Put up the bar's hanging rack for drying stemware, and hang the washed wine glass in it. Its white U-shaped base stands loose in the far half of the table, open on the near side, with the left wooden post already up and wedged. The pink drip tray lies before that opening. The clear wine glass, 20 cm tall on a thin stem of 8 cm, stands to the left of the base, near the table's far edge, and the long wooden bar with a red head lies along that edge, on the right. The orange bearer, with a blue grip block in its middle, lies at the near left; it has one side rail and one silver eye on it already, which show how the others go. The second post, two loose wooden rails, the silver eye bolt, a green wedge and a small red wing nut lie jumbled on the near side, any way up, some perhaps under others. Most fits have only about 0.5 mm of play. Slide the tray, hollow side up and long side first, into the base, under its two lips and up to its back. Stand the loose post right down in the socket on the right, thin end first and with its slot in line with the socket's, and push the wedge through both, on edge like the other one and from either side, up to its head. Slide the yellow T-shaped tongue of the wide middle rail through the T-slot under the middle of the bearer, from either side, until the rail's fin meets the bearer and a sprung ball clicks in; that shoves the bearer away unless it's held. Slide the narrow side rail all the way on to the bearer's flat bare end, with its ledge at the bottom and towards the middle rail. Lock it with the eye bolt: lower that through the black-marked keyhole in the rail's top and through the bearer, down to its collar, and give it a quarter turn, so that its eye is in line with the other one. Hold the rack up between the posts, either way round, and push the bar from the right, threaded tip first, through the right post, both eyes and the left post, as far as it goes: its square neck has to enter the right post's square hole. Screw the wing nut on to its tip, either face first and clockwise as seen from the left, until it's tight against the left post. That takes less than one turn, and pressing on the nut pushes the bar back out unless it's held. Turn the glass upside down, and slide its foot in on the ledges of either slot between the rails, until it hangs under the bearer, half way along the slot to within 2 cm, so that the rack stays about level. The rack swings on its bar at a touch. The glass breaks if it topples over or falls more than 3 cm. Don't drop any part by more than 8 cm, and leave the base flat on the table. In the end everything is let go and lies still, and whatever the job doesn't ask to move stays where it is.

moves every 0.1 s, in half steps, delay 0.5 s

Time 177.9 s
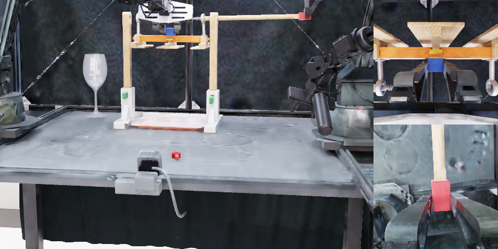C511 R583500643466594506520501598019 L490513661513545588401498515024

R495500504
R496500502
hold
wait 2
R494500501
R487500501
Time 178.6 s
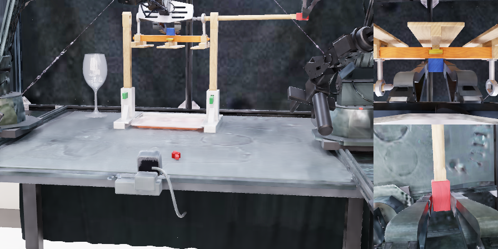C511 R582500643466594506520501598019 L490513661513545588401498516024

R486500503
R486500503
R484500502502498501490
R486500503
R486500503
R483500503
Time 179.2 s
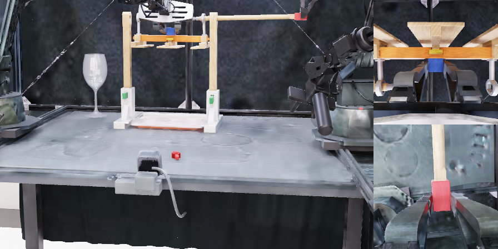C511 R580500644466594505520502598019 L490513661513545588401498516024

R484500502
R484500502502500501490
R484500502
R486500503
R484498502
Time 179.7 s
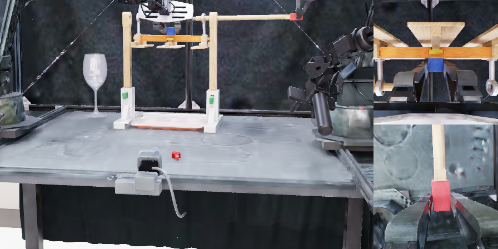C511 R577500644466594506520501598019 L490512661513545588401498516024

R483498503
R483498503503500502490
R486500503
R486498503
R486498503
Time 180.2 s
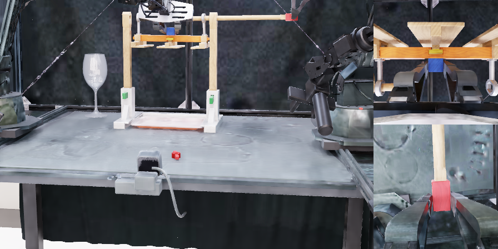C511 R574501645466594506520501598019 L490512661513545588401498516024

R486500503
R483498503
R486500503
R485500504502498501490
R485498504
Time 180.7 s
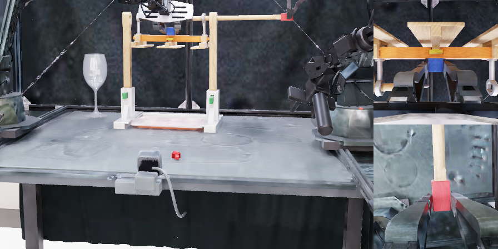C511 R571501645465593507520500598019 L490513661513545588401498516024

R486498503
R484498502
R483498503
R484500502
R484498502503500502490
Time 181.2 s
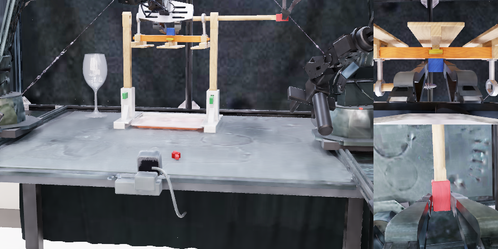C511 R567501646465593507519500598019 L490513661513545588401498516024

R484498502
R486498503
R486500503
R483500503
R486498503
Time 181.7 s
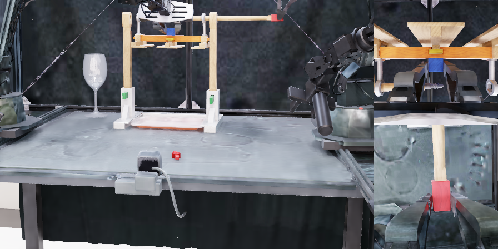C511 R564501647465593507519500598019 L490513661513545588401498516024

R486498503
R486498503
R486498503
R486498503
R485496504
